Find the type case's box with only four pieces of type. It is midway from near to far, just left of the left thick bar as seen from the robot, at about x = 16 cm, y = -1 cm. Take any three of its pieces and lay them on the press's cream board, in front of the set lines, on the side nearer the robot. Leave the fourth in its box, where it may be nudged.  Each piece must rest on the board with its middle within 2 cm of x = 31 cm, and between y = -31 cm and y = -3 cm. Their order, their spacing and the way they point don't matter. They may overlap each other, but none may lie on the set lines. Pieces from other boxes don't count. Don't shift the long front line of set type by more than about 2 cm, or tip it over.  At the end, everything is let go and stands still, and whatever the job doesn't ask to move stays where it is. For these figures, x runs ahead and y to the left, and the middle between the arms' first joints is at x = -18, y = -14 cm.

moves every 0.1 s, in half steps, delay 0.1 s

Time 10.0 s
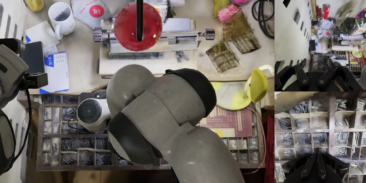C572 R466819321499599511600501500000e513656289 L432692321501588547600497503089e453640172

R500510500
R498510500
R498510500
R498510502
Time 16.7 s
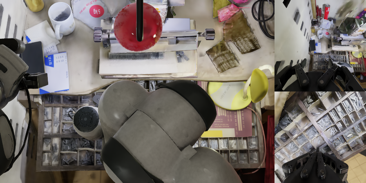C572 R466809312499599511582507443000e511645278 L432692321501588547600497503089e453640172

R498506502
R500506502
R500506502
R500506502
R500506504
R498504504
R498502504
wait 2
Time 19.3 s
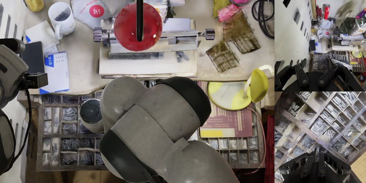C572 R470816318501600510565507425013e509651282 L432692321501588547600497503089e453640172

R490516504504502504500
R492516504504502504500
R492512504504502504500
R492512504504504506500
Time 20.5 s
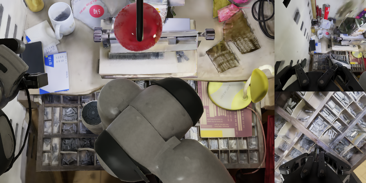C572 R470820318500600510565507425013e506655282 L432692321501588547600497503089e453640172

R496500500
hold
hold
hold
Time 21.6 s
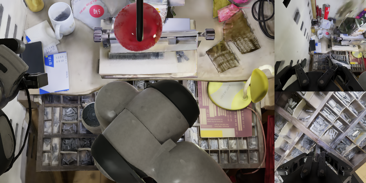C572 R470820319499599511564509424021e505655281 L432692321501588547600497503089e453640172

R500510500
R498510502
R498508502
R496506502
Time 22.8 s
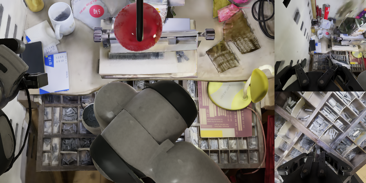C572 R470821318499599512565509424020e504656281 L432692321501588547600497503089e453640172

R500506502
R500500500
R500494500
R500492500500496500500
R498490500500492498500
R498490500500492498500
R500490500500492498500
R502490500500492498500
R504490500498492498500
R504492500
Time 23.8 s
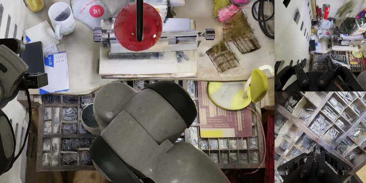C572 R469821319499599512566510425020e504656281 L432692321501588547600497503089e453640172

R504492500
R504492500
R506492500
R504490500
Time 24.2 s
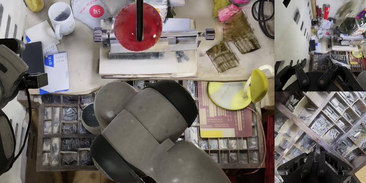C572 R469821318499599511568509427020e505656282 L432692321501588547600497503089e453640172

R504490500
R502492500
R502496496
R502498496
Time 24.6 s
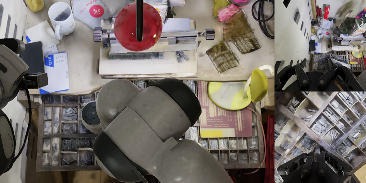C572 R469820319499599511568509427020e506655282 L432692321501588547600497503089e453640172

R504500496
R504500496
R502500496
hold
hold
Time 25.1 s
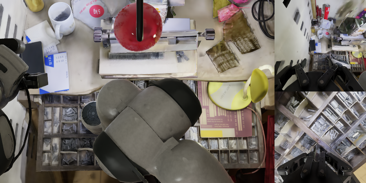C572 R470820319499599511568508427020e506655282 L432692321501588547600497503089e453640172

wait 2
R500504500
R500506502
R498510502
R498512502
R498514502
R498516504
R498516504
R498516504
R498516504
R498516504
R498516504
R496514504
R494510504
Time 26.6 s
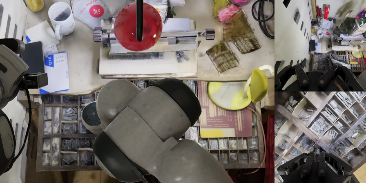C572 R470821318500599510568508427020e506655282 L432692321501588547600497503089e453640172

R492508504
R492508504
R498508500502502502494
R502508496502502502494
R506508492
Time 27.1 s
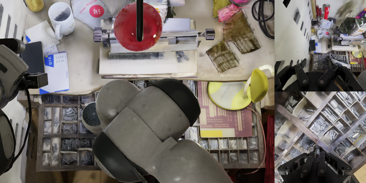C572 R470821318499599511568508427017e505656282 L432692321501588547600497503089e453640172

R511508485
R511506485
R511506485
R511506485
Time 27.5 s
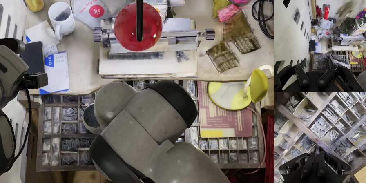C572 R470821319499599512569509428014e504656281 L432692321501588547600497503089e453640172

R509506486
R509506486
R509506488
R507506488
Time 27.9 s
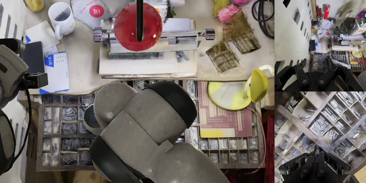C572 R470821318499599512568510428014e504656281 L432692321501588547600497503089e453640172

R508506490
R508506490
R508506490
R508506490
R508506490
R504494494
R500482498
R496476500
R492468502
R492476502
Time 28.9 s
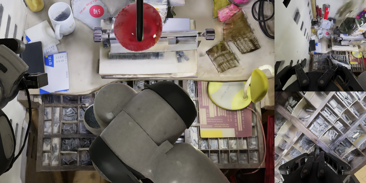C572 R470821318498599512568510427014e504656281 L432692321501588547600497503089e453640172

R494482502
R498486504
R500490504
R500492504
R500492504
R500492504
R500492504
R500492504
R498492504
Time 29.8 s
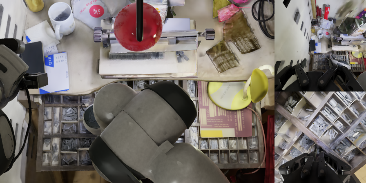C572 R470821318499599512567510426014e504656281 L432692321501588547600497503089e453640172

R496490504
R498490504
R498492504
R500492502
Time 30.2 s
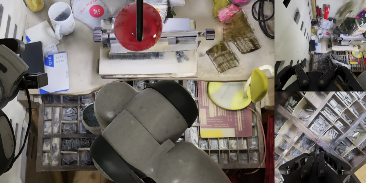C572 R470821318499599511567509426014e505656281 L432692321501588547600497503089e453640172

R500494500
R500496498
R502498496
R502500496
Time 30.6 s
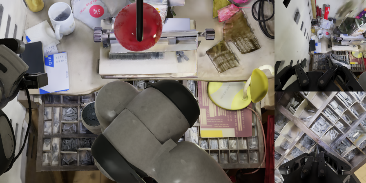C572 R470820319499599511567509426014e505655281 L432692321501588547600497503089e453640172

R504500496
R504500496
R502500496
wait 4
R500500500500500500507
R500500500500500500507
R500500500500498500505
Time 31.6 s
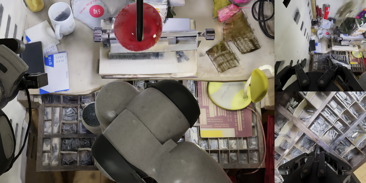C572 R470820318499599511567509426019e505655281 L432692321501588547600497503089e453640172

hold
hold
hold
hold
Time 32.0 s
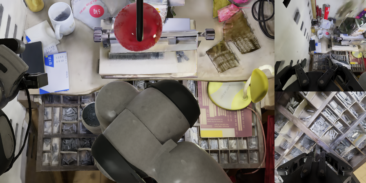C572 R470820318499599511568509427022e505655281 L432692321501588547600497503089e453640172

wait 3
R498504500
R498506502
R498508502
R498512502
R498514502
R498516502
R498516502
R498516502
R498516502
R498516502
R496516502
R496514504
R496512504
R496508502
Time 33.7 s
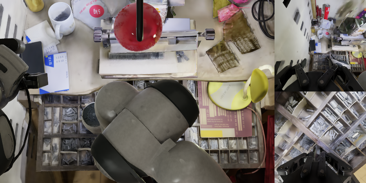C572 R470821318500599511568508427022e505656282 L432692321501588547600497503089e453640172

R496504502
R500500500
hold
R500498500
R502496500
R502494498
R502492498
R502490498
R504488498
R504488498
R504492496500500500478
R506494496500500500478
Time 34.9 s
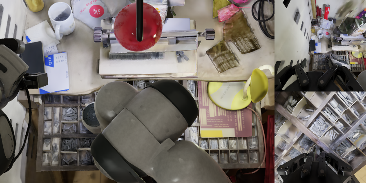C572 R470821318500599511568508427020e505656282 L432692321501588547600497503089e453640172

R506492496500500500481
R506492496500500500486
R506492496500500500486
R506492496500500500487
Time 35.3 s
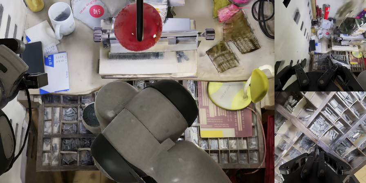C572 R470821318500599511568508427013e505656282 L432692321501588547600497503089e453640172

R506492496
R506492496
R506492496
R506492496
R506492496
R506492496
R506492496
R504492498
R502492502
R498492502
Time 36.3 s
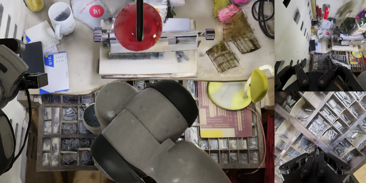C572 R471821318500599510568508427013e505656282 L432692321501588547600497503089e453640172

R498494502
R498494502
R498498502
hold
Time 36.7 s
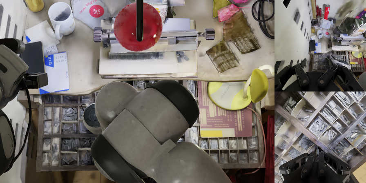C572 R471820318500599511568508427013e505655281 L432692321501588547600497503089e453640172

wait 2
R500482500
R498464498
R500432496502498498490
R502408492
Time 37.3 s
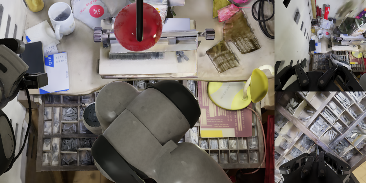C572 R470818318499599511568509427012e506653280 L432692321501588547600497503089e453640172

R510382500510488490490
R519364511517480483490
R525362521525472477490
R529368525531468473490
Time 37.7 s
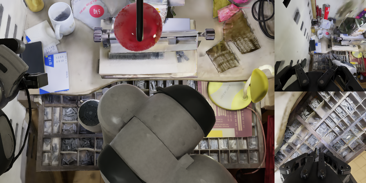C572 R470801321501598519574512434012e510641271 L432692321501588547600497503089e453640172

R531378527535466472490
R531386531535466472490
R530390535535468474490
R528390541537468474490
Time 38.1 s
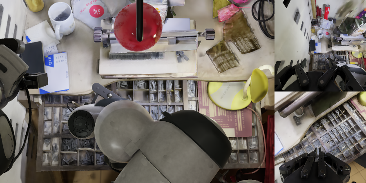C572 R473786324507594534586512450012e513631258 L432692321501588547600497503089e453640172

R528388545539468474490
R526384549539468474490
R526380551539468476490
R524376553541468478490
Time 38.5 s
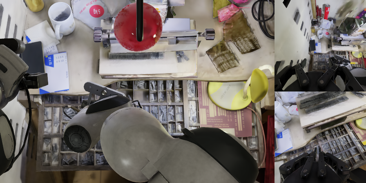C572 R476771329511586551595507469012e520624251 L432692321501588547600497503089e453640172

R527364561537470480490
R527354569535474482490
R526380585526482489490
R524410591518490493490
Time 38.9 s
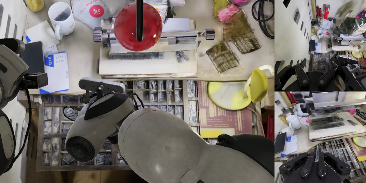C572 R479755336510576564599501484012e532619248 L432692321501588547600497503089e453640172

R522442585512494495490
R518468583512496495490
R508482580510496496490
R501490576508496498490
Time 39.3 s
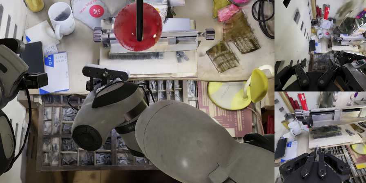C572 R482748343509574567599501485012e538617248 L432692321501588547600497503089e453640172

R497500570508496496490
R495506566508496496490
R495510560508496496490
R492506554508496498490
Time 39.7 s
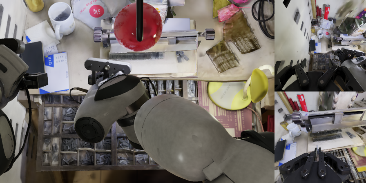C572 R483748348510574567599501485012e536618249 L432692321501588547600497503089e453640172

R494506552508496498490
R494508550508496500490
R494506546508498500490
R494506544508498500490
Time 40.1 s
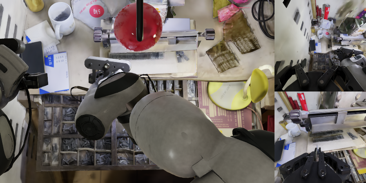C572 R483750350509573567599499487012e533619250 L432692321501588547600497503089e453640172

R492506542508498500490
R492502542508498500490
R492500540508498500490
R492498540508498502490
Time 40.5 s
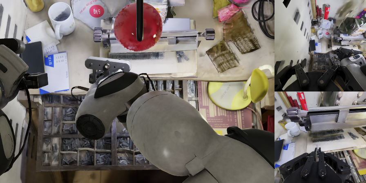C572 R483752350510573567599499487012e531619251 L432692321501588547600497503089e453640172

R492496538506498502490
R494496538506498502490
R494494538506500500490
R493496532506500500490
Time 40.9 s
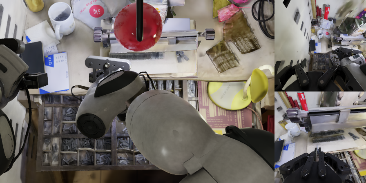C572 R483751352509573568599500487012e530620251 L432692321501588547600497503089e453640172

R493500520
R492502508
R494502500
R498500498
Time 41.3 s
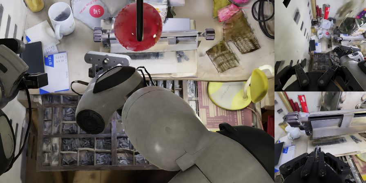C572 R483751355509571570599500487012e528621252 L432692321501588547600497503089e453640172

hold
R504496498
R504496498
R502496498
R502496496
R502496496
R502496496
R502496496
R502496496
R502498496
R502498496
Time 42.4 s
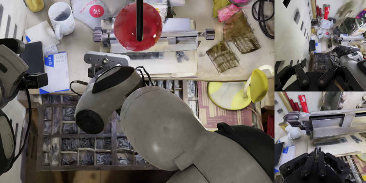C572 R482751356509571570599500487012e528621252 L432692321501588547600497503089e453640172

R502500496
R504500496
R504500498
hold
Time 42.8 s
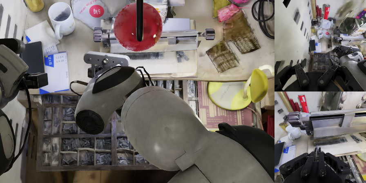C572 R482751355509571570599500487012e528621252 L432692321501588547600497503089e453640172

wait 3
R502504502
R502506502
R502508502
R500510502
R500510502
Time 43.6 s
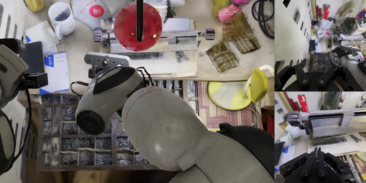C572 R483751355509571569599500487012e528621252 L432692321501588547600497503089e453640172

R498508502
R498508502
R498508504
R498508504
R498508504
R498508504
R496506504
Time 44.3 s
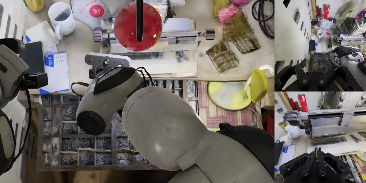C572 R483752355509571569599500487012e528621252 L432692321501588547600497503089e453640172

R496504504
R494502504
R494498506
R496498504
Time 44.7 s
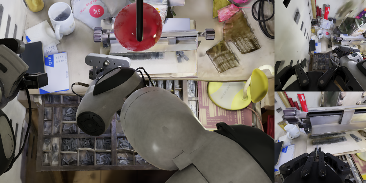C572 R483753355510571569599499487012e527621252 L432692321501588547600497503089e453640172

R496498504
hold
hold
hold
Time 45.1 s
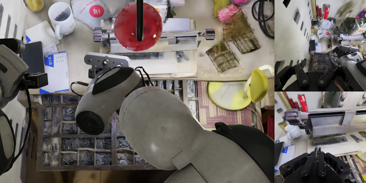C572 R482752355509571570599500487012e527621253 L432692321501588547600497503089e453640172

hold
R500500498500500500514
R500500498500500500508
R500500498500500500508
hold
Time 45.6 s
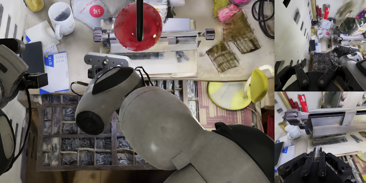C572 R482752355509571570599500487020e527621253 L432692321501588547600497503089e453640172

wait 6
R502498496
R502494494
R501484486
R501474476
R502458458
